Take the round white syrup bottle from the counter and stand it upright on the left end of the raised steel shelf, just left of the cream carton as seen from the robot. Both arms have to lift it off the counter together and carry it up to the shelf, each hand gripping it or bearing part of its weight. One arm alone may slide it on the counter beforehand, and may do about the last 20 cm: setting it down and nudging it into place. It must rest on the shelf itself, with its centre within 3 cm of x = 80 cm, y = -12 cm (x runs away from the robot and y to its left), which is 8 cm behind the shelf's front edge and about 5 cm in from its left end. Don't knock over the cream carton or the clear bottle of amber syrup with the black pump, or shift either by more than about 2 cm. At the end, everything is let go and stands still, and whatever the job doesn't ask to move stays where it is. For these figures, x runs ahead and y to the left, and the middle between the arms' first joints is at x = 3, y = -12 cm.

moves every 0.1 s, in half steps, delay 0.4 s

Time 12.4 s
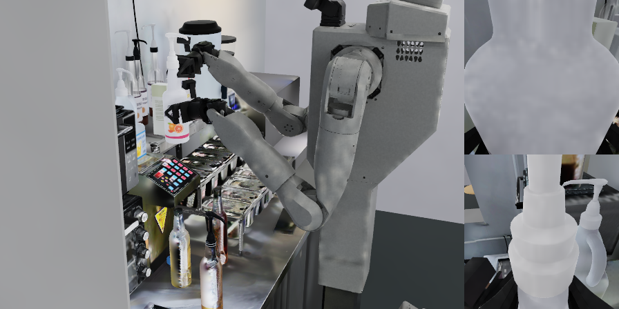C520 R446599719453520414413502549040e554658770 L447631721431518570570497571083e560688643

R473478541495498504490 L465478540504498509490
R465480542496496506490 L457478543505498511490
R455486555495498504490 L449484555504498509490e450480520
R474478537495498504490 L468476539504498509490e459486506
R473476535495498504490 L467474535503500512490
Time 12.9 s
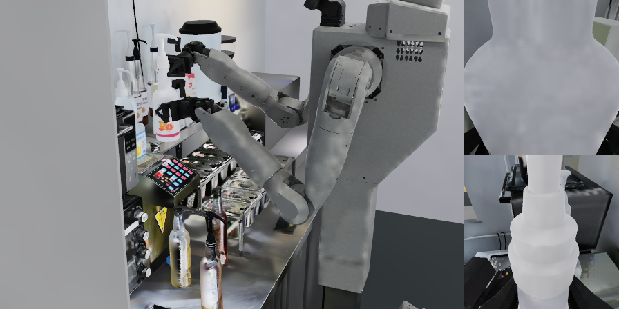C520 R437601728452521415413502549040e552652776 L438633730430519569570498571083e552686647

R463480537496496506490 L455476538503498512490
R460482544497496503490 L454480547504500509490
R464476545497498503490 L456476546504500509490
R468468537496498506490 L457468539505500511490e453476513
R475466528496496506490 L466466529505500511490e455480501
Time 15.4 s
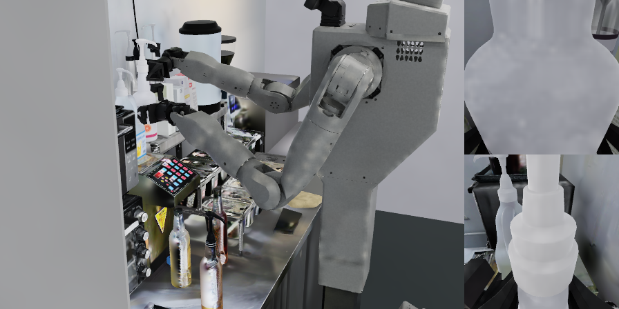C520 R416609749452518414413499549040e542638778 L416641751429514569570500572083e533678652

hold
R502500499499498498522 L500498500501500502514
R502498499499498498522 L500498500500500500508
R500496500500500500518 L500500500500500500507
R491498504 L502504504
R493500503 L502502504
R494500502 L501502502
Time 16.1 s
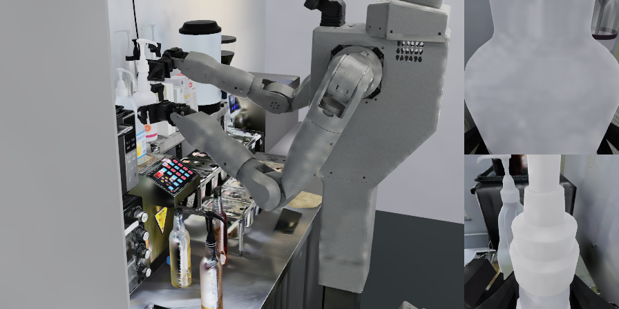C520 R417608749454517413412500547050e542638778 L416640751429513569570500572085e533678652

hold
R504498509500502500505 L510500494
R509496518500500500505 L520498485
R516496534 L533492469
R519494542 L539500463
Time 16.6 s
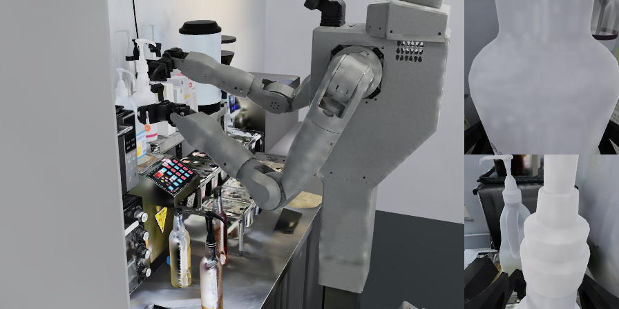C520 R417608749454517413412500547060e542638778 L416640751429513569570500572088e534678651

R519492542 L536504466
R516492534 L531504475
R513496523 L527500481
R511498517 L523500482
R509500516 L518502486
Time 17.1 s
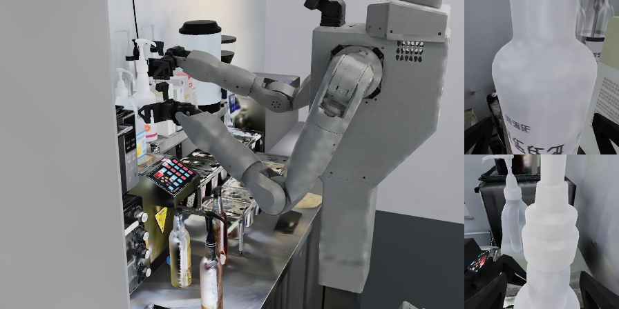C520 R420608754454518413412500547064e544638781 L422638745428512569569501572088e537680648

R508500514 L515502490
R508500514 L513502490
R508500514 L513500490
R508498514 L513502490
R507498512 L512502493
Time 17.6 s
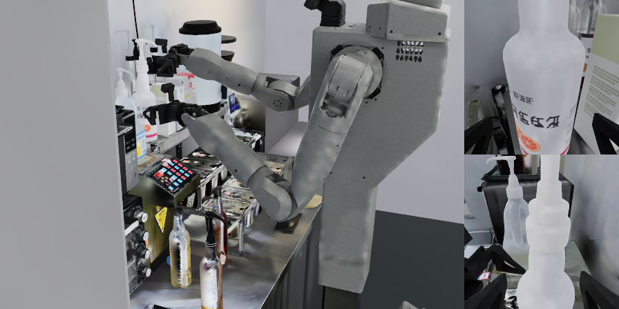C520 R422607759453518413412500547064e545638784 L427638740428513569569501572088e541683644

R505500507 L507502497
L504502498
hold
hold
hold
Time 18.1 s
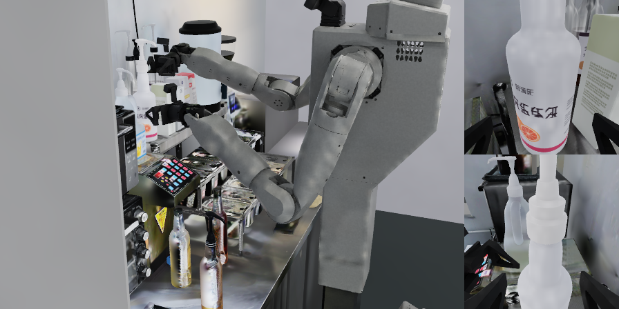C520 R423606762453518413412500548064e546638785 L429637738428513569569501572088e543684642

hold
hold
hold
hold
hold
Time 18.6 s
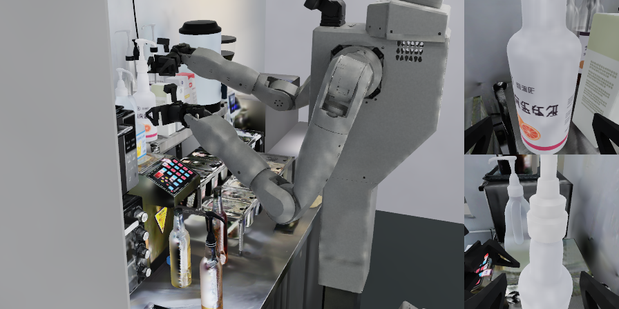C520 R424606762453518413412500547064e547638785 L429638738428513569569501572088e543684642

hold
hold
hold
hold
hold
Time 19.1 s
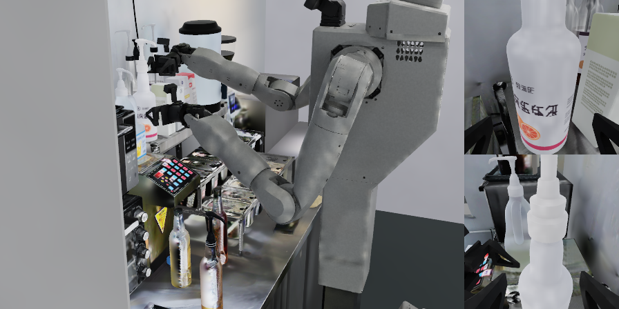C520 R424606762453518413412500547064e547638785 L429638738429513569569501572088e543684642

hold
hold
hold
hold
hold
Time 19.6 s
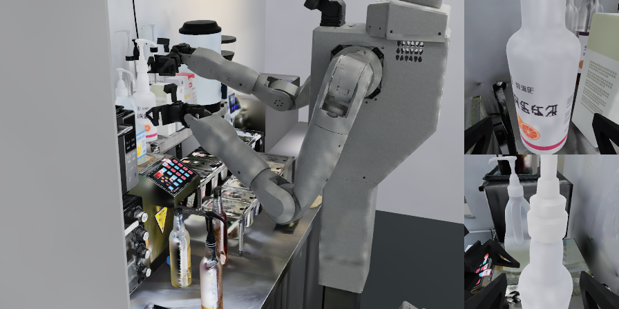C520 R424606762453518413412500547064e547638785 L429638738429513569570501572088e543684642

done
